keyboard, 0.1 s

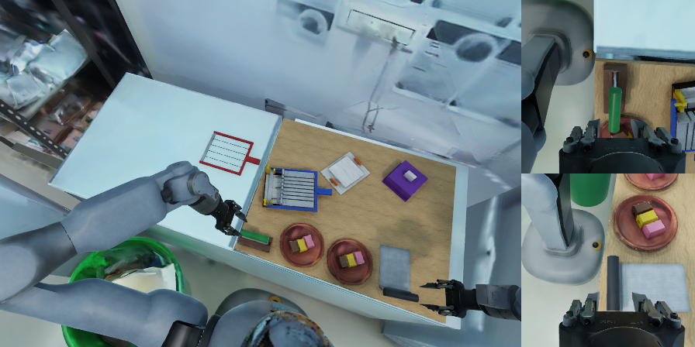R 484 927 22, -39 92 8, 20 0 98, 46. L -56 888 218, 44 89 -15, 28 2 96, 45. Camera 1068, 0 91 42, 100 0 0

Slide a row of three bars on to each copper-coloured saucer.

esc
